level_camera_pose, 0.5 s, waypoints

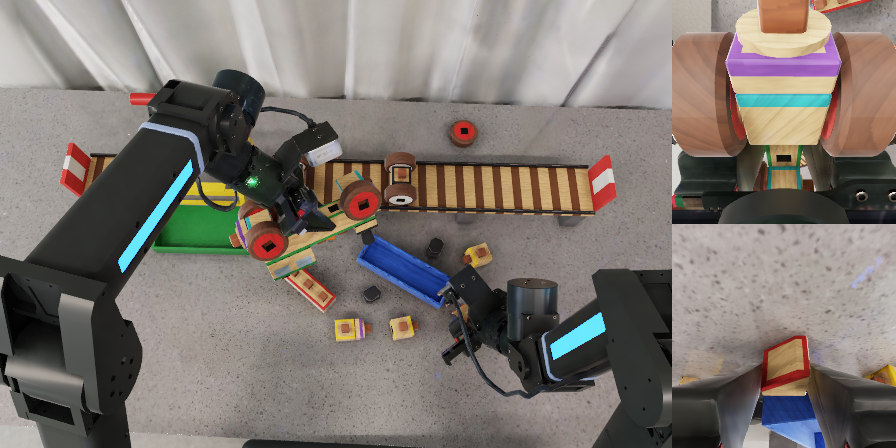R 202 828 133, -29 87 40, -81 0 -58, 31. L -23 619 224, 67 71 -21, -32 53 78, 31. Camera 845, -1 94 33, 100 1 0
R551707283471587540419500442031 L494655306567571479468553578031

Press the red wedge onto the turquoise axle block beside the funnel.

R551703283471587541419500442000 L494655306567571479468553578000
